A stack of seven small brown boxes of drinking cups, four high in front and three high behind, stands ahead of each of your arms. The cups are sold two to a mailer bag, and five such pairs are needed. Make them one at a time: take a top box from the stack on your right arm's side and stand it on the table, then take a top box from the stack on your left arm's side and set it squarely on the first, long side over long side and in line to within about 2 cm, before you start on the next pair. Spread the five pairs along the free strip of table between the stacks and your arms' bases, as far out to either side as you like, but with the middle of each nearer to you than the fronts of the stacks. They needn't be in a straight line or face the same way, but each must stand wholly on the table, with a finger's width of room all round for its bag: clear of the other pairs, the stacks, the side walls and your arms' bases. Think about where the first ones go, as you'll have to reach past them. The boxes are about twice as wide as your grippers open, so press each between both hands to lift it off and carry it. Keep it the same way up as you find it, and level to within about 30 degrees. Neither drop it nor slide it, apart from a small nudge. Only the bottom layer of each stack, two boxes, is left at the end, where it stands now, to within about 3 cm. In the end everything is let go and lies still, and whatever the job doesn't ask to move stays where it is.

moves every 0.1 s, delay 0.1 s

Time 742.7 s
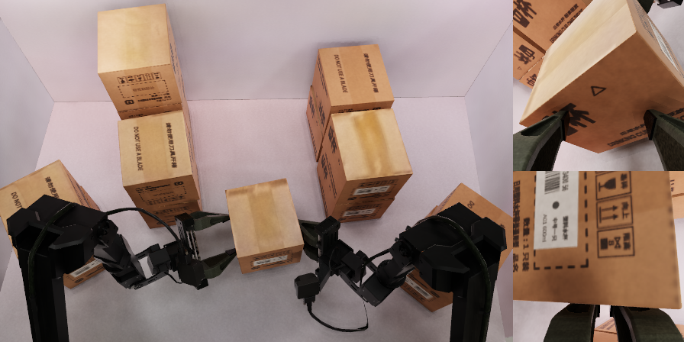C564 R518721327437535570491408538006 L487722320586526544517565426069

R475508481501489501500 L511518483498506499500
R475503480500489501500 L511512482498506499500
R475500480500489501500 L511509482498506499500
R475500480500489501500 L511508482498506500500
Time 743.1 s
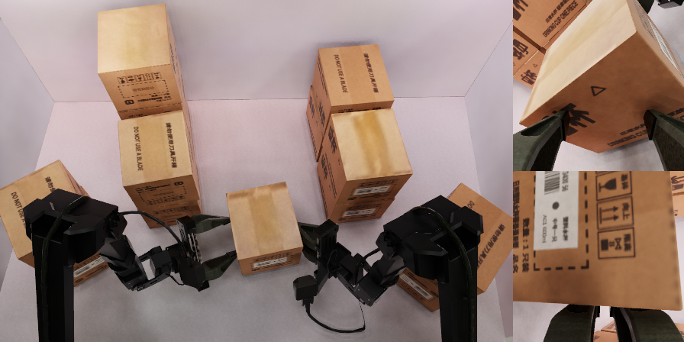C564 R518725327438534570491408538006 L487725320586526544518565426069

R475500480500489501500 L511508482498506500500
R475499480500489501500 L511508482498506500500
R474499480500488501500 L511508482498506500500
R475499480500488501500 L511508482497506500500
R476504481501487502500 L512512482498505501500
R476508482502485503500 L513515481499503502500
